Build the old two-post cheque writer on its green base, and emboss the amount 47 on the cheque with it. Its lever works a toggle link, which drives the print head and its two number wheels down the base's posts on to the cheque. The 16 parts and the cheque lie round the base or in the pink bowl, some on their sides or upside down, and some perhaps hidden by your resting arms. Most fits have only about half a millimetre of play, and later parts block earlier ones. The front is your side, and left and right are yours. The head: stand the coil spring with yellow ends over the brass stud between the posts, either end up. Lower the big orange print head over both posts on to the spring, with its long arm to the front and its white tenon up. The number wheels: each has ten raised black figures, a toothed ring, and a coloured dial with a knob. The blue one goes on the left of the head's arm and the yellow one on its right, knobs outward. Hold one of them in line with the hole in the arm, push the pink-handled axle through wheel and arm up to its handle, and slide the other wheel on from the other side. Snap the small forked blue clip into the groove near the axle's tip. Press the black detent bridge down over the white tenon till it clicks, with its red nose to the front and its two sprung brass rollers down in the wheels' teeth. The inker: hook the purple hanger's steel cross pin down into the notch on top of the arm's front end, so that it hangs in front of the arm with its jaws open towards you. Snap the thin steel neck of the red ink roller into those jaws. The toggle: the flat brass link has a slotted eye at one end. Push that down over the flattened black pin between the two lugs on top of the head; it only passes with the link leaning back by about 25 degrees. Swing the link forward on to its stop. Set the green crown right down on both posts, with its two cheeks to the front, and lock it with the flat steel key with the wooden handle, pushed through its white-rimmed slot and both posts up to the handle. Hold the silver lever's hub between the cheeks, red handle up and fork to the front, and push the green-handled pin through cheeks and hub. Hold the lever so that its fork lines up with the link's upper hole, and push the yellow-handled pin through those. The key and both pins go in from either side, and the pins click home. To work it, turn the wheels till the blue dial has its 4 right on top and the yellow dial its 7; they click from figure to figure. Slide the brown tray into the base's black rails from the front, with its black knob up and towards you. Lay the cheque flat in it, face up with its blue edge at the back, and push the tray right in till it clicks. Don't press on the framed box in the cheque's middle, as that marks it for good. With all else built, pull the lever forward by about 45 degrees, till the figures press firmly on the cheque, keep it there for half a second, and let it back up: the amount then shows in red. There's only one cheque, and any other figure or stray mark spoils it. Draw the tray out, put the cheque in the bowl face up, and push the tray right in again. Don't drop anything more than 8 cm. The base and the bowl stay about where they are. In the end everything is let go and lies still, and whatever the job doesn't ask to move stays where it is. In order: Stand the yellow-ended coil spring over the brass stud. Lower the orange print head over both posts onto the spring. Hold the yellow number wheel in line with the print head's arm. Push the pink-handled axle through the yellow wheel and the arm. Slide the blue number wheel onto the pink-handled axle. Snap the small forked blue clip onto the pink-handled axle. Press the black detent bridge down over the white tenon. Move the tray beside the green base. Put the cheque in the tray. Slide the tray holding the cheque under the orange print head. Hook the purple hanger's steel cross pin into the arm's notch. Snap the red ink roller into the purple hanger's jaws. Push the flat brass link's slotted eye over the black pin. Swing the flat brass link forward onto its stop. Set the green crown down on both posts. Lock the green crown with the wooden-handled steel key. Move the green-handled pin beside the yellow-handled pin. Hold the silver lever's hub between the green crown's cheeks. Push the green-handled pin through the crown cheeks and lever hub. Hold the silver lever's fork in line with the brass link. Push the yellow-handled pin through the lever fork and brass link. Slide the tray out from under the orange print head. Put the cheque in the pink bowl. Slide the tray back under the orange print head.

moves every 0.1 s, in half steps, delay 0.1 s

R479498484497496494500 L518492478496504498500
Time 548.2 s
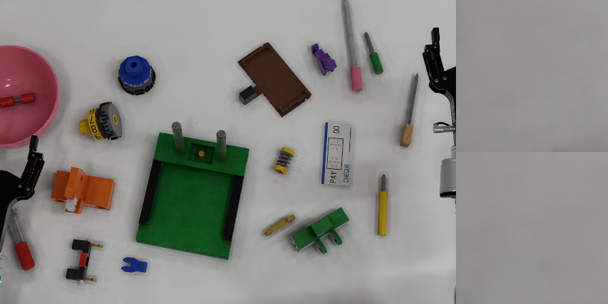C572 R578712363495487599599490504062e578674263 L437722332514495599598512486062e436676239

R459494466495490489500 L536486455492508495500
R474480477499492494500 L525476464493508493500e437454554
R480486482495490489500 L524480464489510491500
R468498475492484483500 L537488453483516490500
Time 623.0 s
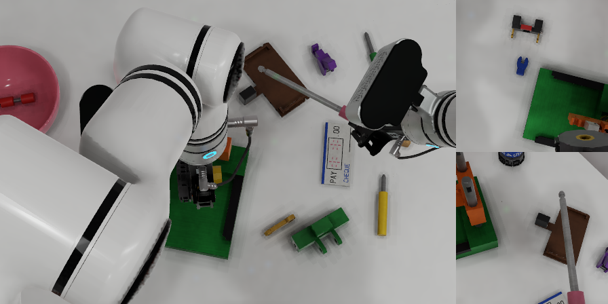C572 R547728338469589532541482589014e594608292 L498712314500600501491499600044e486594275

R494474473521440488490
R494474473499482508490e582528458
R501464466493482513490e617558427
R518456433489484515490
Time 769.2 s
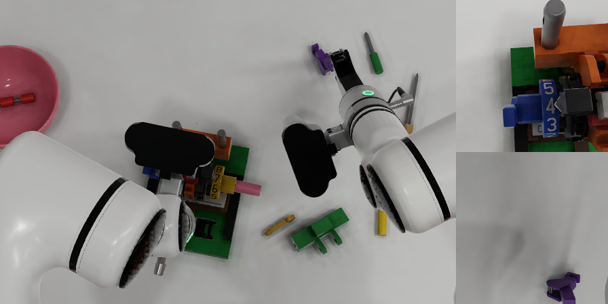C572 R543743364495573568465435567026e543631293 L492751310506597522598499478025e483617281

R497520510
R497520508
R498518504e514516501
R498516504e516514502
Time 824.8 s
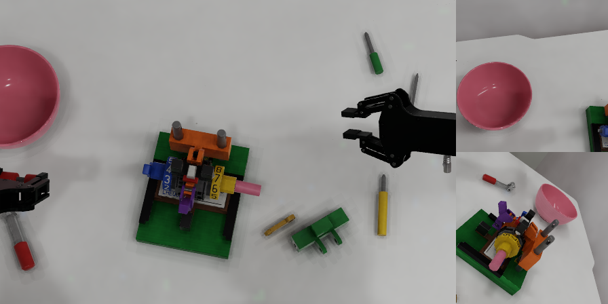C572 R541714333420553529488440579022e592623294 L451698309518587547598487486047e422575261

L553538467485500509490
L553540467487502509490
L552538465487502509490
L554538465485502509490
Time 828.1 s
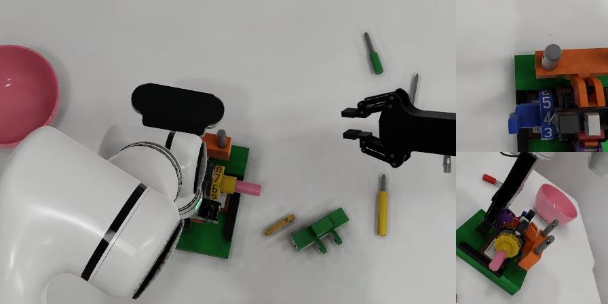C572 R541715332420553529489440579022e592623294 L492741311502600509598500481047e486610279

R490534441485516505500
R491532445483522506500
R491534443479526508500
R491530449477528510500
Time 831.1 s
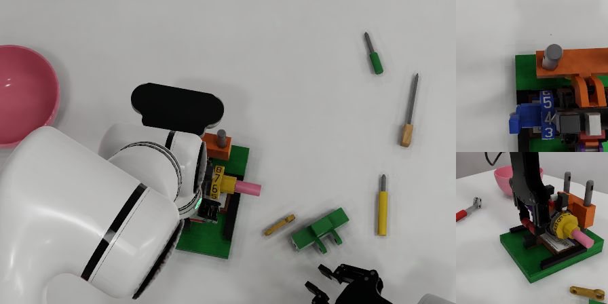C572 R533738289435554554563499578022e603653274 L492742311502599511598500481047e486610279

L500496498531500495490
L500494504533502495490
L502496502531502495490
L500498502531502495490
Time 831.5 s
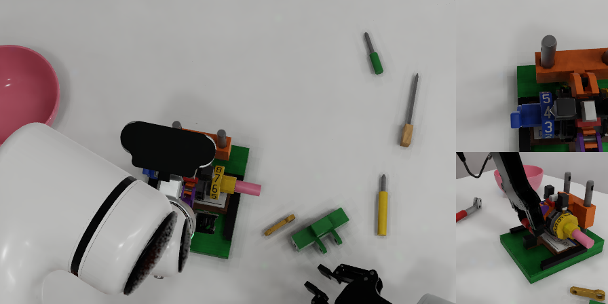C572 R533738289435554554563499577022e602653274 L492741311506595532598501480047e486609279

L500500498531502495490
L499502494529502495490
L500502496516502498490
L502502500e483512508
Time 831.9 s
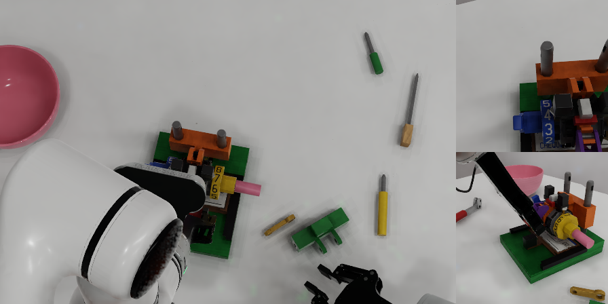C572 R533738289435554554563499577022e602653274 L492741311510586550598502479047e486616280

L503498510e477502512
L501496512
L501498510
L503500510
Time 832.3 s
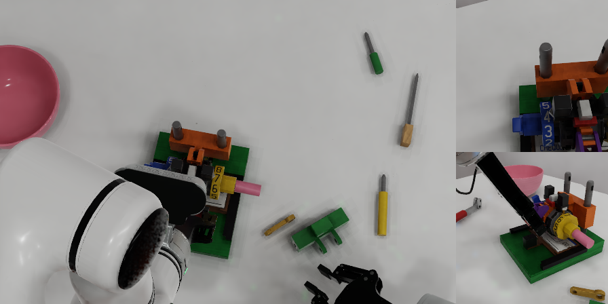C572 R533738289435554554563499577022e602653274 L492741313510585551598502478047e484618281

L503498512
L500500500
hold
L500498500
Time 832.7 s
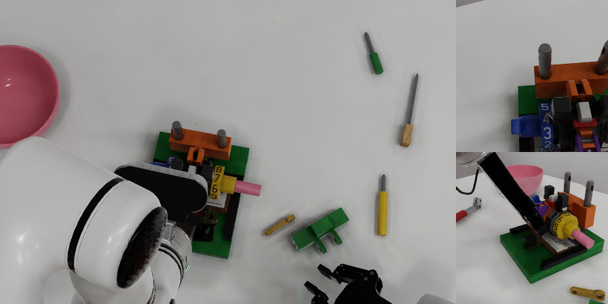C572 R533738289435554554563499577022e602653274 L492741313510586551598502478047e483617281

L500496500
hold
hold
hold
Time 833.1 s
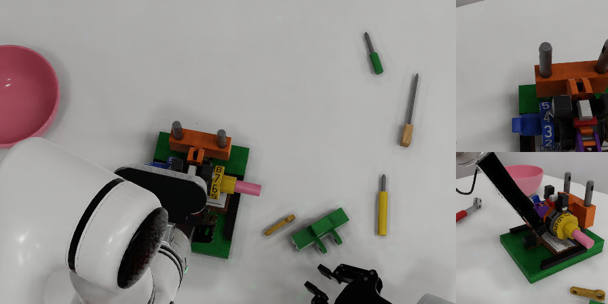C572 R533738289435554554563499577022e602653274 L492741313510586551598502478047e483618281

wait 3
L499500494
L497502486
L497502488
L497504488e485504507
L497502486e481506508
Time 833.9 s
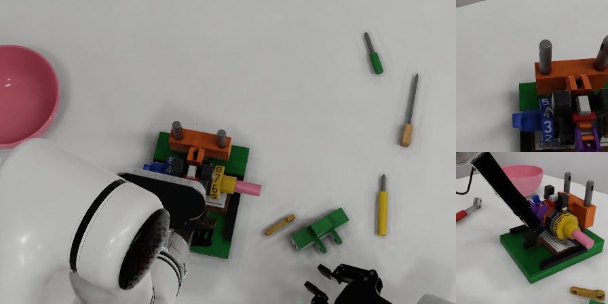C572 R533738289435554554563499577022e602653274 L492741311510585551598502478047e483618281

L495502487
L496502496
hold
L500502502
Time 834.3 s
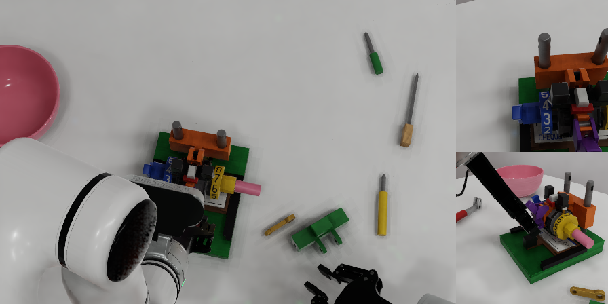C572 R533738289435554554563499577022e602653274 L491741309510585551598502478047e481619282

L501502506
L501502506
L499500508e485498507
L498500504e485498507
hold
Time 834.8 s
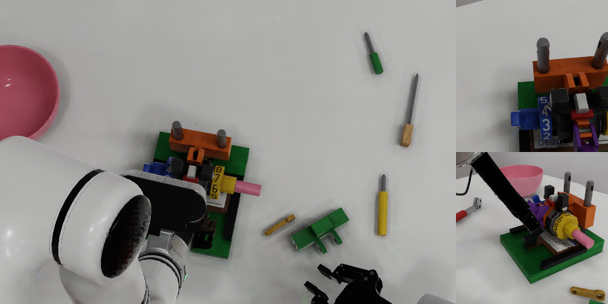C572 R533738289435554554563499577022e602653274 L492741311510585551598502478047e480619282

hold
hold
L500502500496498500490
L500502500494496499490
L502500504
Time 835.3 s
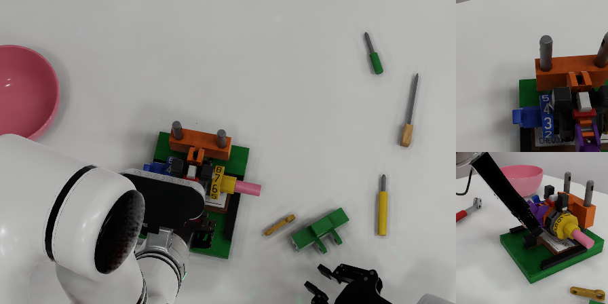C572 R533738289435554554563499577022e602653274 L491741311509586550598501479047e479618283

L503500508
L503500510
L503500510
L501498510e487502505
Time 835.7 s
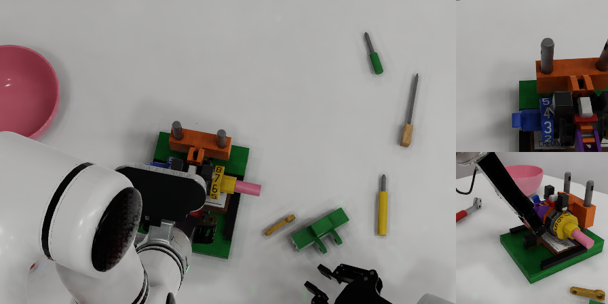C572 R533738289435554554563499577022e602653274 L492741312509587549598501480047e479617283

L501498510e485502507
L501500510
L501500510
L500500500
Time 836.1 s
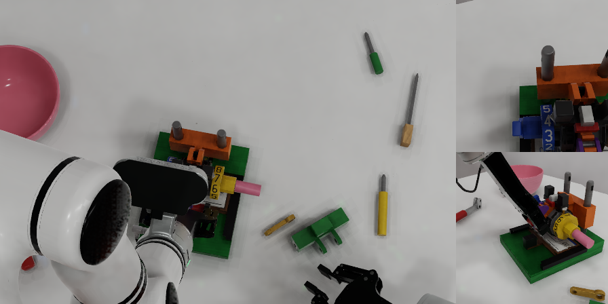C572 R533738289435554554563499577022e602653274 L492741314509587549598501480047e477617284

L500500500
hold
hold
hold
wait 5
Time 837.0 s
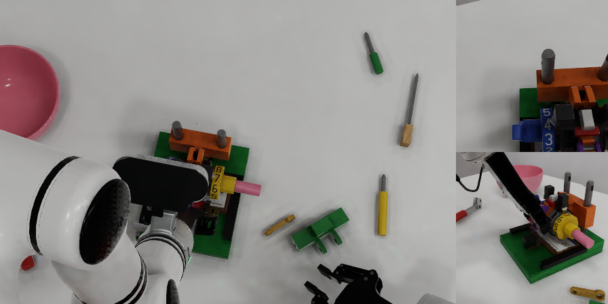C572 R533738289435554554563499577022e602653274 L493741314509587549598501480047e477617284

L500500502496498502490
L500498504492498503490
L500498504494498501490
L501498506
L499498506
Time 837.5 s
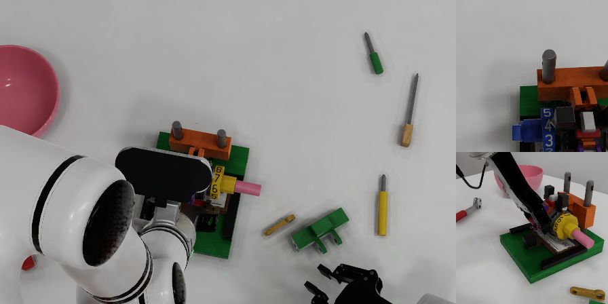C572 R533738289435554554563499577022e602653274 L493741314508589546598501481047e478615283

L499498506
L500498504
L500498504
L500498504
L500498504
L500498504
L500498504
hold
L500498502
L500498502502500500514
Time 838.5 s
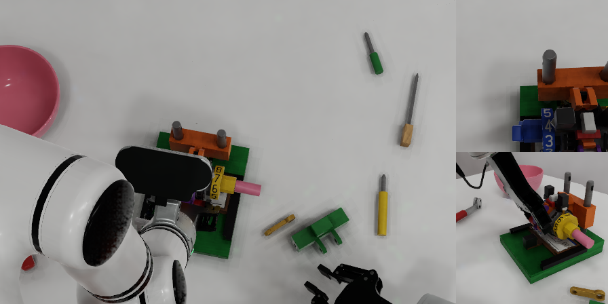C572 R533738289435554554563499577022e602653274 L493741315508589545598501481047e478615283

L500498502502500500507
L500498502502500498505
hold
hold
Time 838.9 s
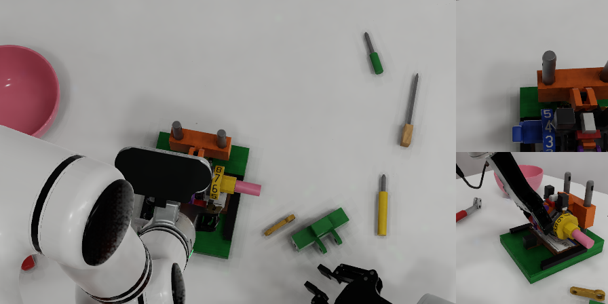C572 R533738289435554554563499577022e602653274 L492741315508588546598501481054e478615283

hold
hold
hold
hold
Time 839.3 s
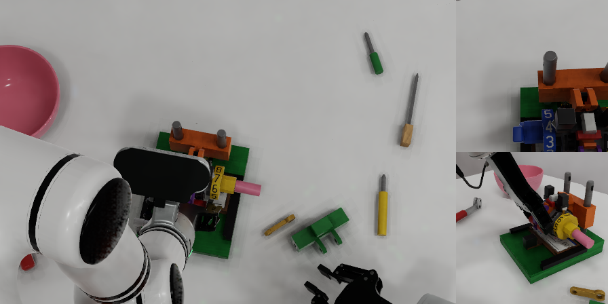C572 R533738289435554554563499577022e602652275 L492741315508588546598501481054e478615284

hold
R500484518499492488490 L497480488
R503468536500482476490 L494458477
R504470545502480474493 L485452468503504490500
R505486533502480476500 L474454461504508480500
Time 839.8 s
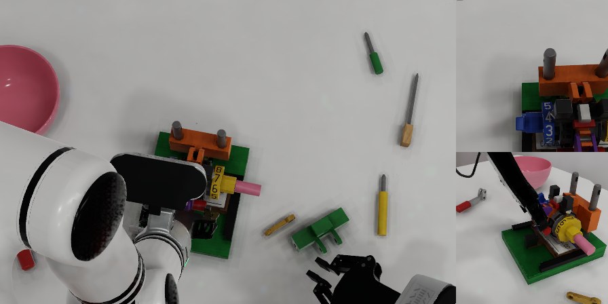C572 R533735293437561548556493582014e601644282 L492736311510588547598499481054e475612284

R502494518500484482500 L471468465502506482500
R504498518500482480500 L473472471504506478500
R504502518500476476500 L475472469505508470500
R502500524500474474500 L469478467503508466500
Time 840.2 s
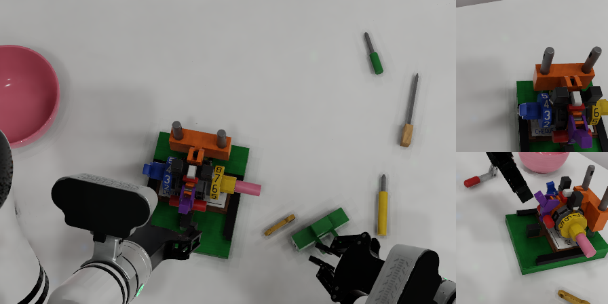C572 R533734297441570540543486589013e595632290 L487728304527584548595484474054e455612288

R502500522500474474500 L474478473503508466500
R502500522500474474500 L472480473503508468500
R502502520498472474500 L474480475505510468500
R500500522498470476500 L469480469505510468500
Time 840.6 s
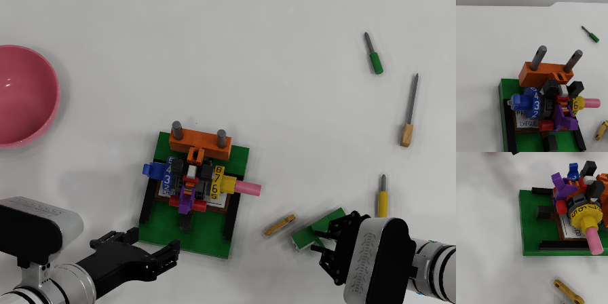C572 R533735300448581528522481596013e584620296 L484723298551572547586461467054e428618283

R502500524498472476500 L467478465505510470500
R502500522498472480500 L462472458503510472500
R500500518498474484500 L460464454504510474500
R505500515499480486500 L464472460504508482500
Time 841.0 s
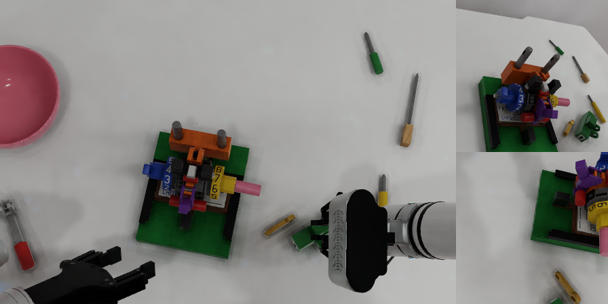C572 R533736304457589517499481598013e577610298 L478717290569557544572444460054e412621273

R502500516497476486500 L482490480501504492500
R502502518494472483500 L494498495
R515504528496470480500e601548477
R538514524494474475500e547546488
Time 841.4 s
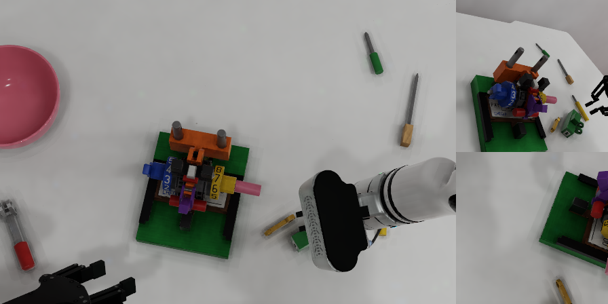C572 R530735308464593507477484596013e583611297 L474715286573553543568440458054e408622270

R521518510488478479500
R505520513490472481500
R503522510491478487500
R499520506493488493500
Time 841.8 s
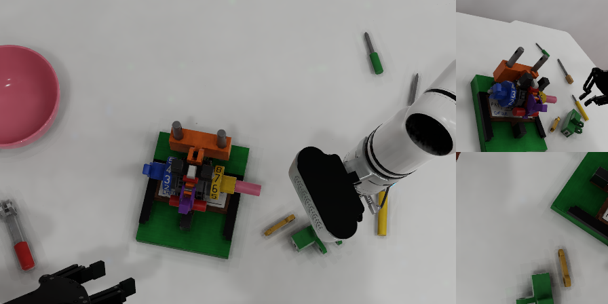C572 R534738313477597497456493590013e585619296 L474715286573553543568440458054e408622270

R502518504495492493500
R502516504496492496500
R497512506496494498500
R499512506496494496500
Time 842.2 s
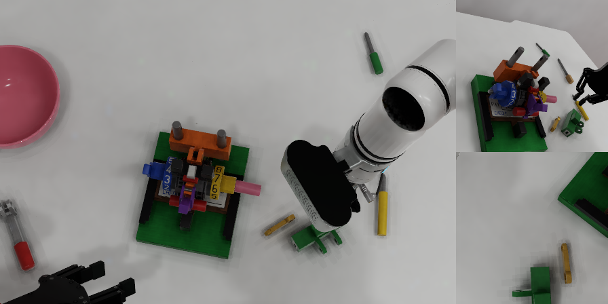C572 R535741315481598493450497586013e581624297 L474715286573553543568440458054e408622270

R500512502496494496500
R498510502496494498500
R498504502
hold
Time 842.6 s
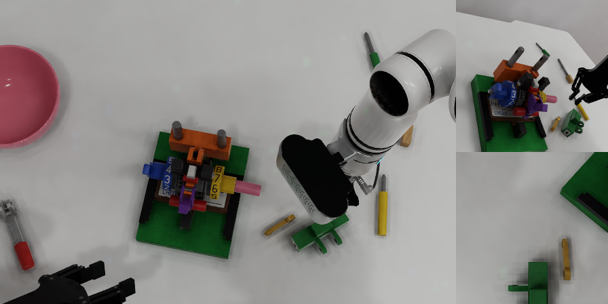C572 R535743317484598490446500584013e578628297 L474715286573553543568440458054e408622270

hold
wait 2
R481514486
R466526477502500502500
R472520479
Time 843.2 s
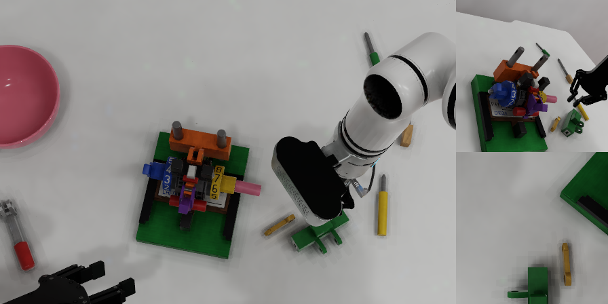C572 R532745315484598490447500585013e576629297 L474715286573553543568440458054e408622270

R479518486
R481520488
R477520486
R487512493
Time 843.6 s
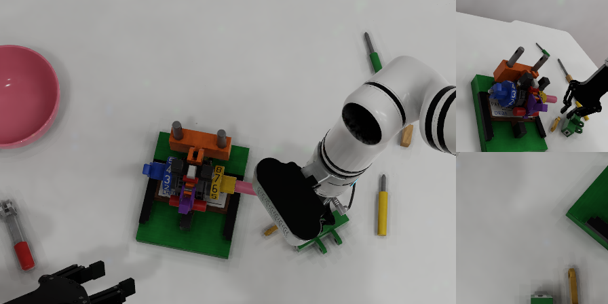C572 R527749311483598490447499584013e573631297 L474715286573553543568440458054e408622270

R494512497
R498516500
R498518498
R498516496502500500500
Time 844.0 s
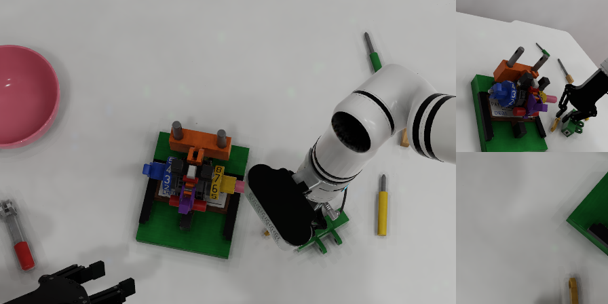C572 R525752311483598490446499584013e571634297 L474715286573553543568440458054e408622270

R500512498
R500512498
R500514498
R500510500
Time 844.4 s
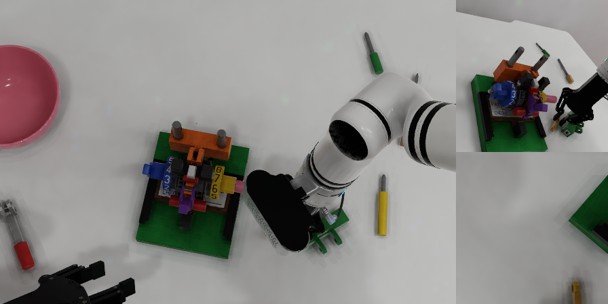C572 R525754310483598491447498585013e570635297 L474715286573553543568440458054e408622270

R502504500500500500487
R502502500500500500487
R502502500500500500495
hold
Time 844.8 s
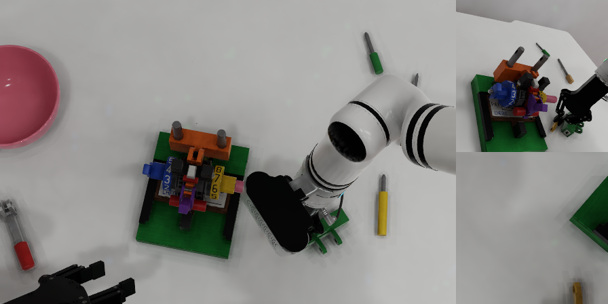C572 R525755310483598491446498584006e570636296 L474715286573553543568440458054e409622270

hold
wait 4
R500478500 L516504526506508497466
R500456500 L533506551513514495466
R501460506 L532500541513512495478
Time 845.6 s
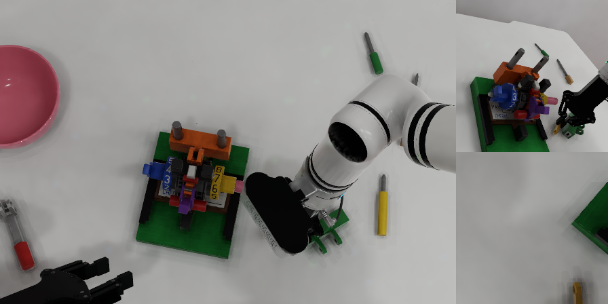C572 R525753309482598490447499585006e571634297 L475716290575551542566440455034e410623271

R495454510505502513496 L526500527513514493495
R485438505506502525496 L522504526515518491500
R495452512504504518496 L518502520513514493500
R493462511506506521496 L510500503543526514500
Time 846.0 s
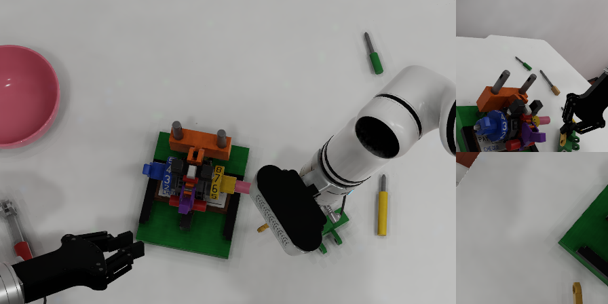C572 R522742310472596492447492585006e580627297 L480716297581544539558443442021e413627273

R480456502507504533496 L504500498577542533500
R484458504507506537496 L502500500585544538500
R487468507505510535496 L502500500585544540500
R486474503505508535496 L502500500585544540500
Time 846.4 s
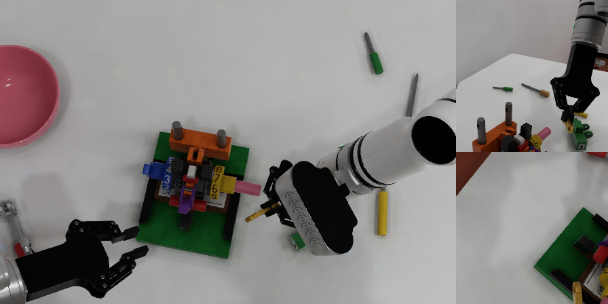C572 R517734311451587498452475584006e594629292 L481716297583542538542499409021e413629273

R486474501505508537496 L502500500585544538500
R486478499503508536496 L511500515557532515500e499520494
R486480495503508536496 L517504528527522494500e510540497
R483482492501508532496 L528504541519518492500
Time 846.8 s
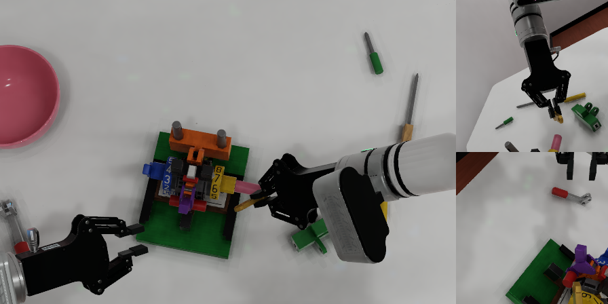C572 R513727312429571504464458583006e605640280 L482716299585539536513550414021e414631272

R487486491499506528496 L534506539515514493500
R486486495500504524496 L533502537511512493500
R493496493499504512496 L520502520507506495500
R486488495500504518496 L510500505
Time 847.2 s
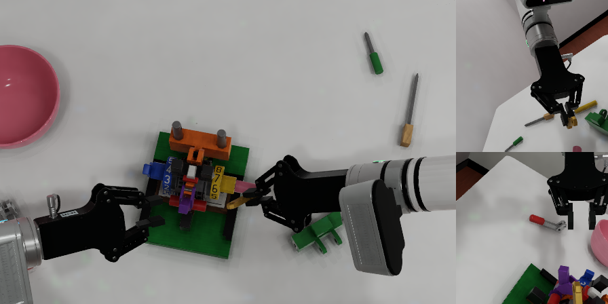C572 R511725311418557508474452584006e608652269 L487717307590532531508557418021e418638273

R480480500505504529496 L504502498
R484488495500504522496
R483496492498502516496
R482496500501502514496
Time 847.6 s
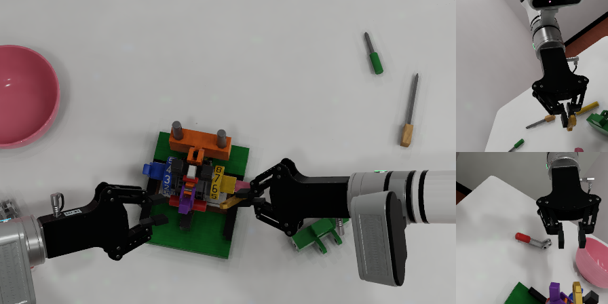C572 R508722311411544511483446582006e606659264 L487717307590531531508558419021e419640273

R482500496499502514496
R482496498501500514496
R482498498501502512496
R482496498501502512496
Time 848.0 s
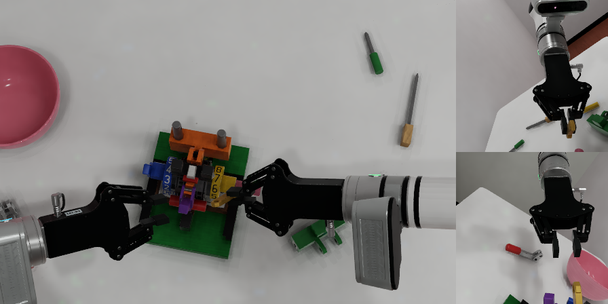C572 R505722312407535512489444582006e601664262 L488717307590531531508558419021e419640273

R488498497499500508496
R494498499
hold
hold
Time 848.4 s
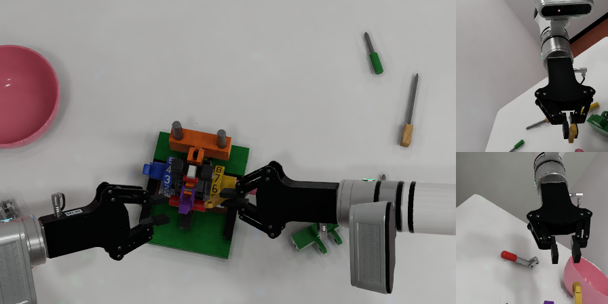C572 R503722311406532513492443582006e599666261 L488717307590531531508558419021e419639273

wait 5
L524496500498500502500
L542494500
L544490502498500502500
L526496502
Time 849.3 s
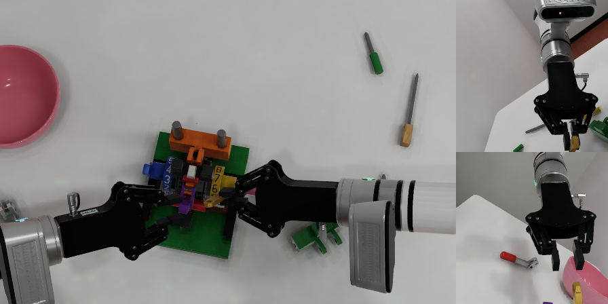C572 R503722311406531513492443582006e599666261 L493716307590532531508557418021e420638275

L520500504
L520504506
L524504504
L520502504
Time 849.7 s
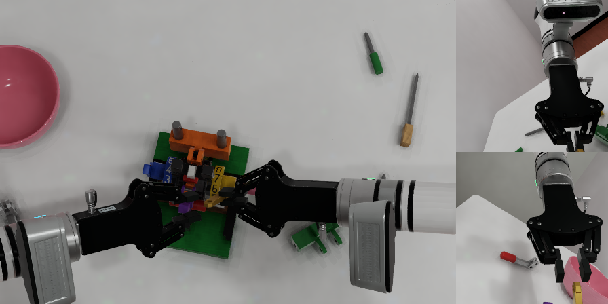C572 R503722311406531513492443582006e599666261 L498716308589532531508557418021e422637277

L516502502
L510502501
L510504501
L514504503
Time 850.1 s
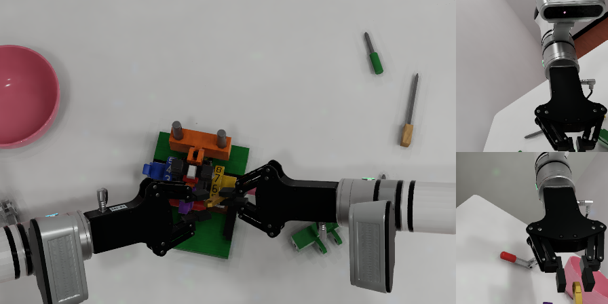C572 R503722311406531513492443582006e599666261 L500717308589532531508556418021e424637277

L514504505
L508502503500500502480
L502502502500500502480
L500500500500500502491
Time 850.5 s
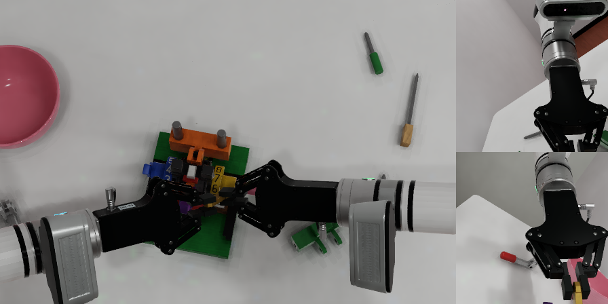C572 R503722311406531512492443582006e599666261 L502717309589533531508556418008e425638278

hold
hold
hold
hold
